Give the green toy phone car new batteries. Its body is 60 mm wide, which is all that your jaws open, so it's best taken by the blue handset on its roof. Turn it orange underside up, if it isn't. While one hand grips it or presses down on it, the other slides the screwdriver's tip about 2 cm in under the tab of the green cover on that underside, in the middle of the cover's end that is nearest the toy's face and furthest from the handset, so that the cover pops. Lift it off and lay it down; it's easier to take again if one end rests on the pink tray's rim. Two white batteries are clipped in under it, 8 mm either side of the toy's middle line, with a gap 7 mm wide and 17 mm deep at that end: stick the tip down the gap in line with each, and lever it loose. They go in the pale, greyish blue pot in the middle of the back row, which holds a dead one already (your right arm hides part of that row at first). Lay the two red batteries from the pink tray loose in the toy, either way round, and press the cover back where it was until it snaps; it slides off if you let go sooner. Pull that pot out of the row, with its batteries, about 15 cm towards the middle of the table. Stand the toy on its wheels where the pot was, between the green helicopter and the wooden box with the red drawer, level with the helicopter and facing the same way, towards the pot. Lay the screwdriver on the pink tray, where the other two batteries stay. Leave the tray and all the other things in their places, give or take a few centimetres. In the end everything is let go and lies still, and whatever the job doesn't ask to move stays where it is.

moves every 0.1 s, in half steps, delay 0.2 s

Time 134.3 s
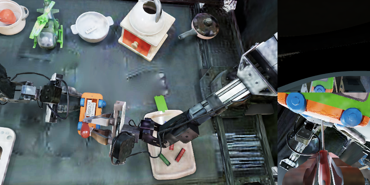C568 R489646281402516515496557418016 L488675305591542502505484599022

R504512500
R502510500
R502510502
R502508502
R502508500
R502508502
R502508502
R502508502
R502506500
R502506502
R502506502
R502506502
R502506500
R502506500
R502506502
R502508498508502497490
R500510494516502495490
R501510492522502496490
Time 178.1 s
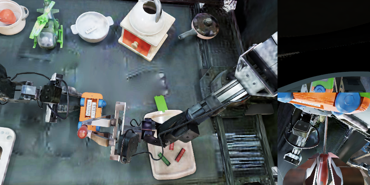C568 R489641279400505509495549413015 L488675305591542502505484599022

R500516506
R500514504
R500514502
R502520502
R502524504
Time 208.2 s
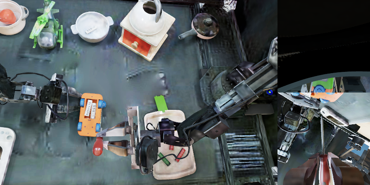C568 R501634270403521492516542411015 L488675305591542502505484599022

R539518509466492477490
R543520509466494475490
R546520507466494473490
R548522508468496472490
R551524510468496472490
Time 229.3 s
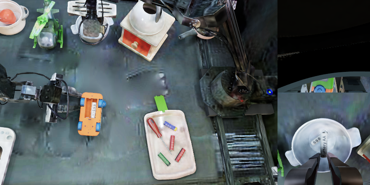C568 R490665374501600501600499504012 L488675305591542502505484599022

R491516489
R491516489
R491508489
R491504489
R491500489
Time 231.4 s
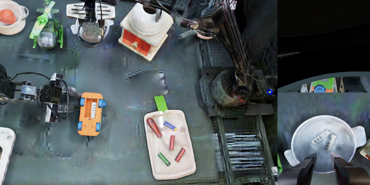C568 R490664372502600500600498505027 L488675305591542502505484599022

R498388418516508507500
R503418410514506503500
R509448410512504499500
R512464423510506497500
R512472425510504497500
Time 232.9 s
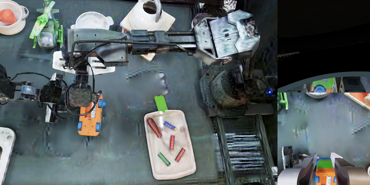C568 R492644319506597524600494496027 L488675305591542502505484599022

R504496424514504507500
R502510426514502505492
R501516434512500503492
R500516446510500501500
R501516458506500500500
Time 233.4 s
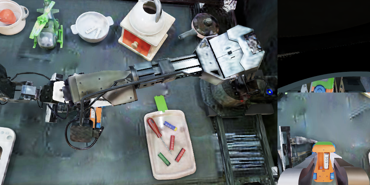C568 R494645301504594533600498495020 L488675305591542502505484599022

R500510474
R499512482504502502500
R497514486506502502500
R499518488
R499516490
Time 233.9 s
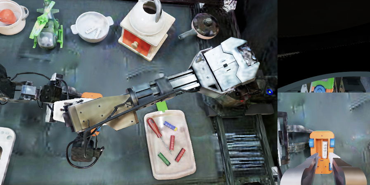C568 R494648294504593536600498495019 L488675305591542502505484599022

R499512490
R499514492504502502500
R499514492
R499514492
R500508496
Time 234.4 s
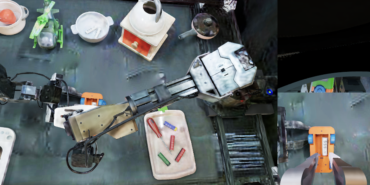C568 R494651292503593537600499494020 L488675305591542502505484599022

R500504500
hold
hold
hold
hold
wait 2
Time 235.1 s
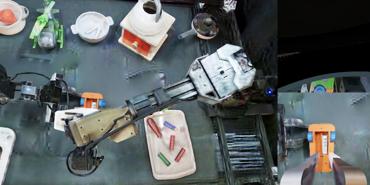C568 R494651291503593538600499494020 L488675305591542502505484599022

hold
R500514506
R499522510
R501532512
R503532514
R503522514
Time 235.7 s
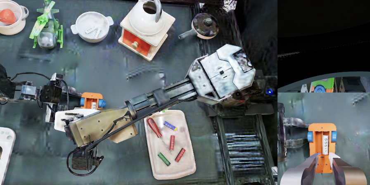C568 R494655291502592538600500495019 L488675305591542502505484599022

R501518514
R499514514
R501516516
R501518516
R501512516
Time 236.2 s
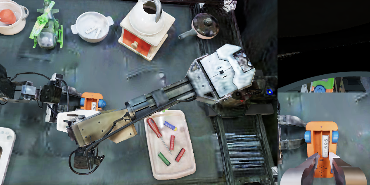C568 R494659292502593538600500495019 L488675305591542502505484599022

R501510516
R499512516
R499514514
R499516514
R501512514502502498481
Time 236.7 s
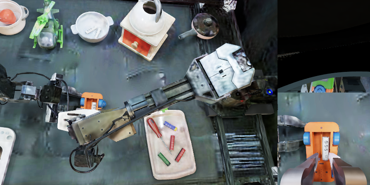C568 R494661293502593538600500495019 L488675305591542502505484599022

R501508512502502496481
R503506510500502496488
R501506508500502498488
R501506508500502498488
R501506510
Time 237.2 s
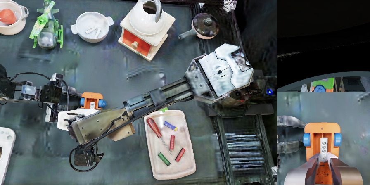C568 R494661293502592538600500495012 L488675305591542502505484599022

R501506508
R501506510
R499506510
R499506510
R499504510
R499504508
R499504510
R499504510
R499504510
R499504508
R499504510
R501504510
R499504510
R499504510
R501504508
R500474500
R499444492
R495420520494500500490
R491408541488496503490
R489416565486498505490
R485420587485502507490 L500500494
R490438585485502507490 L501500492
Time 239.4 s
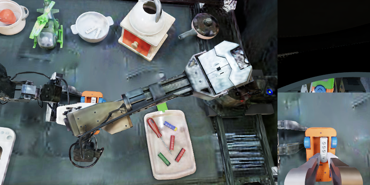C568 R494653302507594534600494495012 L488675306591542503504485599022

R494452574486498505490 L500500494
R497458566486494505490 L500498496
R495464564486494505490
R495466570488496505490
R495468572487498507490
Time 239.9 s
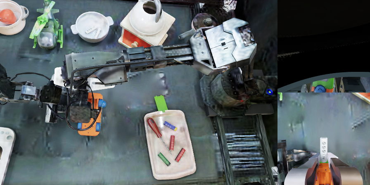C568 R492649321509596525600491496012 L488675305591542502505485599022

R495468570487498507490
R495468570489498509490
R493466570489498511490
R491466570489496511490
R491468570489496513490
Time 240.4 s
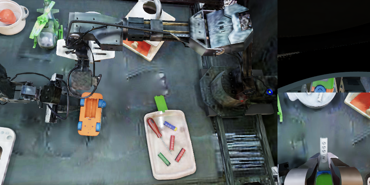C568 R492650339510598517600491497013 L488675305591542502505484599022

R489468571491496515490
R487470571491496515490
R485478569491494513490
R485490569491494513490
R485504567491494509490
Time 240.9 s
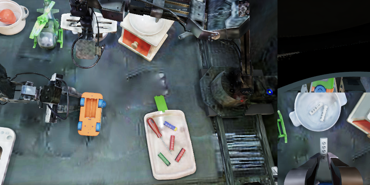C568 R492648355504599510600496499013 L488675305591542502505484599022

R486520559491492507490
R486532553492492505490
R486538547492492505490
R486518525496494506490
R487516513498496506490
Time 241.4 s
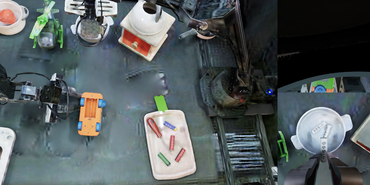C568 R491658371503600502600497504013 L488675305591542502505484599022

R484520503500496506490
R484524499500494506490
R488516497500496506490
R494512498
R494512494
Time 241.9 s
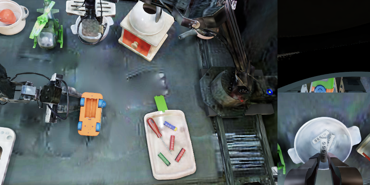C568 R490664374501600501600499505013 L488675305591542502505484599022

R495512492
R493510489
R493508489
R495508492
R495508490
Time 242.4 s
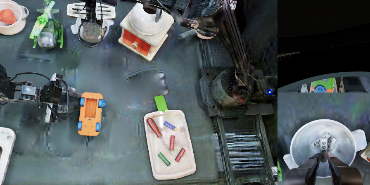C568 R490668374500600501600500505013 L488675305591542502505484599022

R493502489
R495496490
R493492489
R493490489500496502516
R493490489500496502516
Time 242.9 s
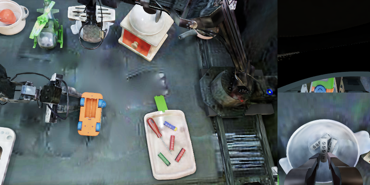C568 R490670374501600501600499505013 L488675305591542502505484599022

R493488489500496502512
R493488491
R492488493
R492488495
R492490495
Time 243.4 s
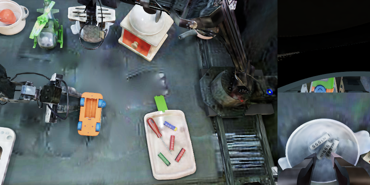C568 R490670374501600501600499505027 L487675305591542502505484599022

R496494496
R496494500
R498494502
R498494500
R500496500
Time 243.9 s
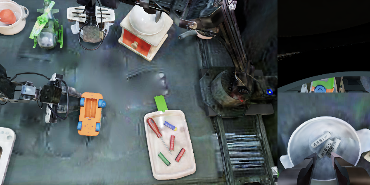C568 R489670373500600501600500506027 L487675305591542502505484599022

R500496500
R500496500
R500496500
R500496500
R500496500
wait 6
R502468500
R504434498
R518430477498510498500
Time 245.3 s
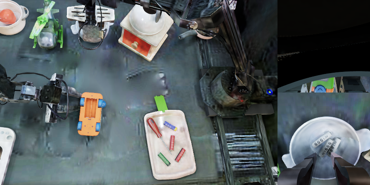C568 R489669373501600501600499506027 L487675305591542502505484599022

R533446456498520494500
R531472456496518494500
R538492447497514492500
R546502443497518490500
R553506436497520490500
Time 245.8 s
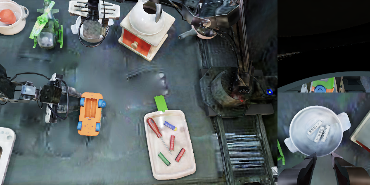C568 R495657366504600500600496496027 L487675305591542502505484599022

R538506451498512494500
R538508451498514494500
R546508445500522494500
R553508436500524494500
R534508452500514494500
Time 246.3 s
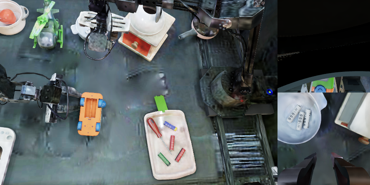C568 R505657355508600499598492481027 L487675305591542502505484599022

R536510455500514494500
R546512447500518494500
R555510438502520494500
R538510451500512496500
R538512451500512496500
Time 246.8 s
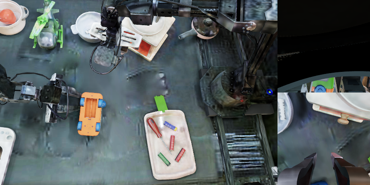C568 R514656343510599499594490467027 L487675305591542502505484599022

R546514447502516496500
R553512436502516496500
R538512449500510496500
R540514451500510496500
R548516447502514498500
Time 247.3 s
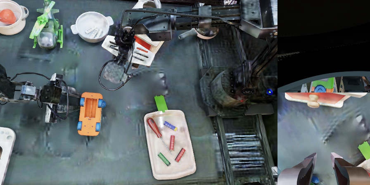C568 R523656331510599500590490458027 L487675305591542502505484599022

R555516436502514498500
R540514451502508498500
R540514453502508498500
R546516447502510498500
R553516438502510498500
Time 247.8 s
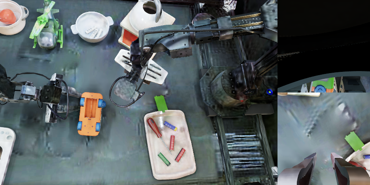C568 R532656320509600501586493449027 L487675305591542502505484599022

R540516453
R541516455502504498500
R548516449502506500500
R553516436502506502500
R540518453
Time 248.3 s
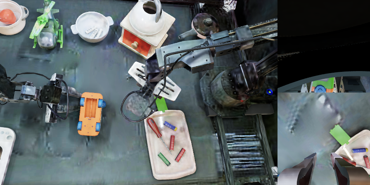C568 R542656307506600502582496444027 L487675305591542502505484599022

R540516455500502500500
R546518451500506502500
R553518438500504502500
R542518453
R541520455500502500500
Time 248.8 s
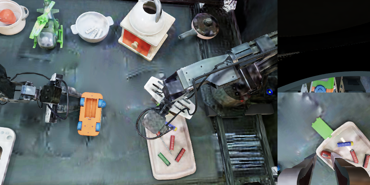C568 R551656296501600501581500441027 L487675305591542502505484599022

R546524451498506500500
R553524438498504502500
R540522455
R539526457
R544534453502500494500
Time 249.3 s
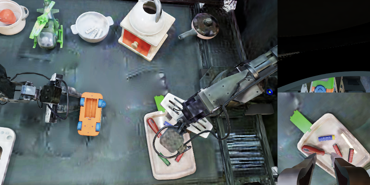C568 R560657284497600498579501439027 L487675305591542502505484599022

R550536446502496494500
R541534459504496494500
R534538468505498492500
R530542474507502492500
R528542474507502492500
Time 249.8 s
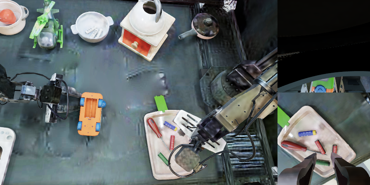C568 R568659275496600496580501440027 L487675305591542502505484599022

R526538480507500492500
R523536486509500493500
R519534491509502493500
R517532491507502492500
R513530491506502494500
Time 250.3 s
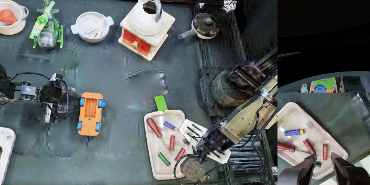C568 R572662269498600497580500440027 L487675305591542502505484599022

R513530491506500494500
R513530491506500494500
R510528495506500494500
R506524498506500494500
R504522502506502494500
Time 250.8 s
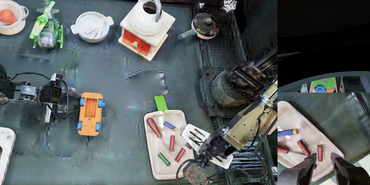C568 R574663267498600497580499440027 L487675305591542502505484599022

R502522502506502494500
R502522502506502494500
R502520502506502496500
R502514500
R500508498
R500504498
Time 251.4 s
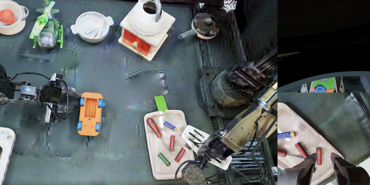C568 R575666267500600499579499439027 L487675305591542502505484599022

hold
hold
hold
R477508486
R460514475
R454518472
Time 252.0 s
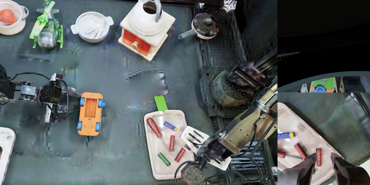C568 R574667266501600500579500439027 L487675305591542502505484599022

R467510485
R477510490
R479514492
R482520497
R488520501
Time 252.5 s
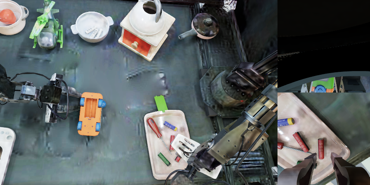C568 R568670262501600500579500439027 L487675305591542502505484599022

R494520504
R496512504
R497512508
R499516510
R499518510
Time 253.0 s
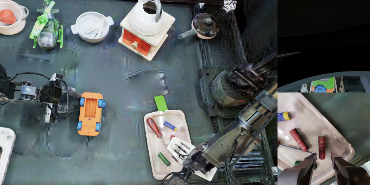C568 R567673260500600499579500439027 L487675305591542502505484599022

R501520512
R501516512
R501510512
R503506514
R503504514502500498473
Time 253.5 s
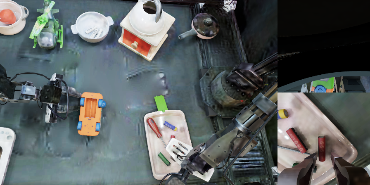C568 R566676260500600499579500439027 L487675305591542502505484599022

R503504514502500498473
R503504514502502498486
R503504512502502498489
R501502510500502498489
R501502510500502498489
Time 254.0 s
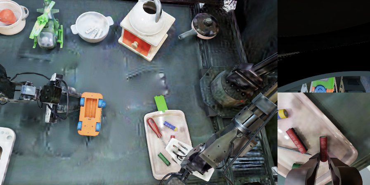C568 R566676260500600499579500439012 L487675305591542502505484599022

R501502510
R501502508
R501502508
R502502506
R502502506
R502502506
R502502506
R502502506
R502502506
R502502506
R502502506
R502502506
R502502506
R500470506
R497440508
R477410508500490506490
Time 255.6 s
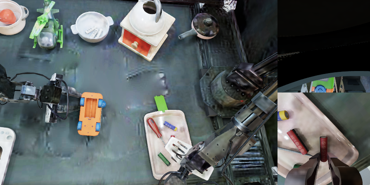C568 R566676262501600500579499439012 L487675305591542502505484599022

R456394505495480516490
R431396511497476520490
R414402520498478520490
R410426521505480514490
R410444521509480511490
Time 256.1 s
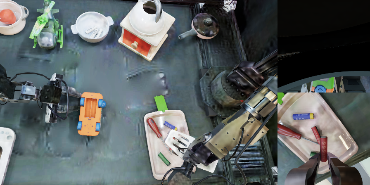C568 R556658268494600502587506452012 L487675305591542502505484599022

R420462518512482507490
R422476518514484501490
R418482520514486499490
R418486522514488499490
R416488524514488499490
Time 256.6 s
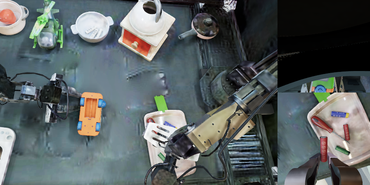C568 R541653273492599511593511464012 L487675305591542502505484599022

R416488522512488499490
R416486522512488499490
R416486522512488499490
R416486524512486499490
R416488522512486499490
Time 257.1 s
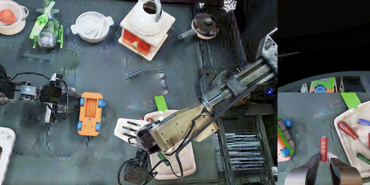C568 R522653281495597523597511477012 L487675305591542502505484599022

R416486524512484499490
R416486524514482497490
R422486522512484497490
R422486522510488499490
R424486520508492503490
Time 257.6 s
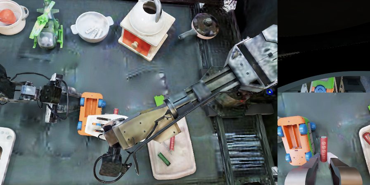C568 R507654287496595532599508490012 L487675305591542502505484599022

R432486519506494504490
R445486514504494504490
R457490509502496504490
R465494507500496506490
R471496506500498506490
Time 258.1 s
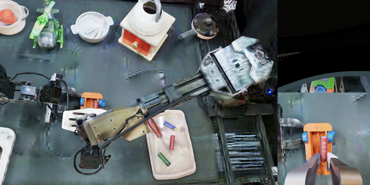C568 R495655292496593537600506496012 L487675305591542502505484599022

R476492502500498506490
R482492499500498506490
R488494499498498506490
R490494499498498506490
R494498500
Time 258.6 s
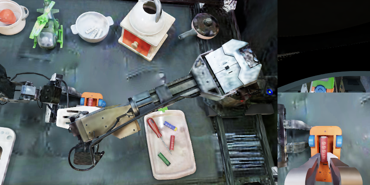C568 R492658294495592538600507497012 L487675305591542502505484599022

R496500502
R498496498
R498494498
R496490498500500502514
R496488496500500504508
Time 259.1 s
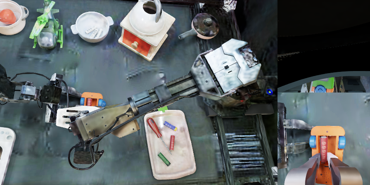C568 R492660294494592538600508497012 L487675305591542502505484599022

R496486496500500504505
R494486496
R494486496
R494486496
R494486496
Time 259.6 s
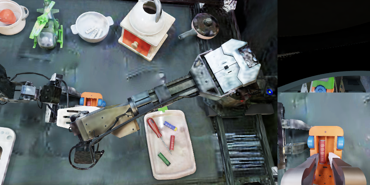C568 R492660294494592538600507497019 L487675305591542502505484599022

R494486496
R496488496
R496488496
R496490498
R498492498
R500494498
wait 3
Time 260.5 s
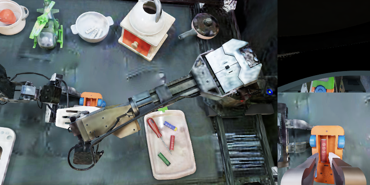C568 R491658294492592538600509498019 L487675305591542502505484599022

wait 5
R507478492
R511454483
R540462479494502498500
R564482475490500495500
R576502478489500491500
